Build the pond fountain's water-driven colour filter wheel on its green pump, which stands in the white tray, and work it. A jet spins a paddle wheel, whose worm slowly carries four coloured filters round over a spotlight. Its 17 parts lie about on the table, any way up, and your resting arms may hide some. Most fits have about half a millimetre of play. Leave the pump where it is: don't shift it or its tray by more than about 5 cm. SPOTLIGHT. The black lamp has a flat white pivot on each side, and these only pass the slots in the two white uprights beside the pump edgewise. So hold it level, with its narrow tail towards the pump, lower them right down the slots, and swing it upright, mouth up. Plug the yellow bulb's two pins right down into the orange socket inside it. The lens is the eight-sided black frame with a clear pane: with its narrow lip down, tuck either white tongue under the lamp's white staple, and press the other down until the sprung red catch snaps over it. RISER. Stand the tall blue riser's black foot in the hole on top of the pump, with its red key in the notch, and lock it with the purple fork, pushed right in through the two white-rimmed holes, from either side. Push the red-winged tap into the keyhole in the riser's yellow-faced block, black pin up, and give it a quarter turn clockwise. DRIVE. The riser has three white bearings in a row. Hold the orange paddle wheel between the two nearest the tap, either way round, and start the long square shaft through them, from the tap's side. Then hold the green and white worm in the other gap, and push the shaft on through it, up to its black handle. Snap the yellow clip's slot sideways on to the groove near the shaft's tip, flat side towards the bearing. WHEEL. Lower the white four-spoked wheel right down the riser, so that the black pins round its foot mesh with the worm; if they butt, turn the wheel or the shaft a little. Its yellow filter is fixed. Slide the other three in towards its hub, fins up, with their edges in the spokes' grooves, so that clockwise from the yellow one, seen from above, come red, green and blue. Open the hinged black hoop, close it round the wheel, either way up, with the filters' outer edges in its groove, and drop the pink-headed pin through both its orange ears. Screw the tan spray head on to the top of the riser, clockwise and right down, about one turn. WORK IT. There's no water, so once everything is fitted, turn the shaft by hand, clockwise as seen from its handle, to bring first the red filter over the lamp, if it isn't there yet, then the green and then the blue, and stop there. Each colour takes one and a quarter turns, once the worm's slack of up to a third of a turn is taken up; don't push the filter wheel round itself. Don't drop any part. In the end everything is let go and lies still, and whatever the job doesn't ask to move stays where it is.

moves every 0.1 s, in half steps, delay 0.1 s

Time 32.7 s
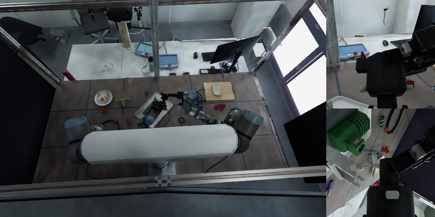C564 R508850454404522514474415454061 L506857438538546580592490463041

L489490479
L491492481
L491492483
L491494485
L493496486
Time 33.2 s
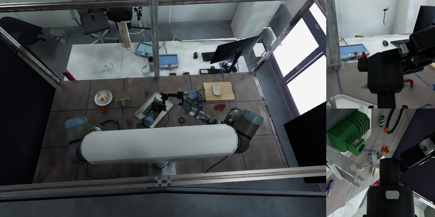C564 R508850454404522514474415454061 L504856436538546580592490463041

L493496488
L493496488
L495496490
L495498490
L494498492
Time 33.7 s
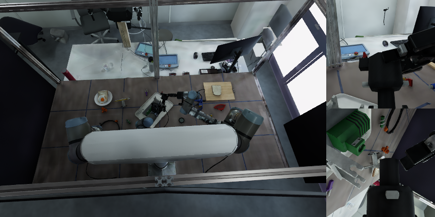C564 R508850454404522514474415454061 L503855434538546580592490463041

L494498492
L494498492
L494498492
L494498492
L496498492
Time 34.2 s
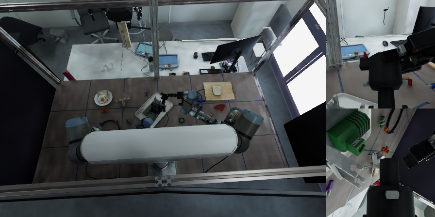C564 R508850454404522514474415454061 L503854433538546580592490463041

L496498492
L496498492
L496498494
L496500494
L496500496
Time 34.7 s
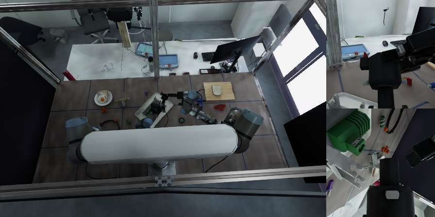C564 R508850454404522514474415454061 L502853432538546580592490463041

L496502496
L498502498
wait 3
L482488499
L466472498
L436450498
L410430499
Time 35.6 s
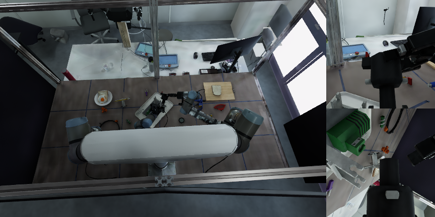C564 R508850454404522514474415454061 L500852431538546580592490463041

L390416498
L380408497
L404426496
L434448498
L462470500
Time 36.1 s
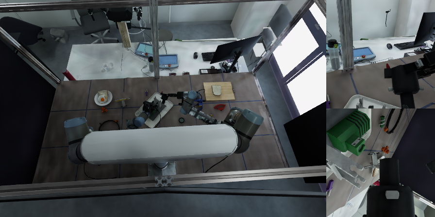C564 R508850454404522514474415454061 L484840430538546580592490463041

L482484501
L490492501
L496496502
L498496502
hold
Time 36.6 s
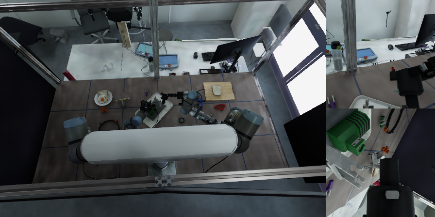C564 R508850454404522514474415454061 L482838430538546580592490463041

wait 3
R500486500
R500472500
R500442500
R500414500
R500394500
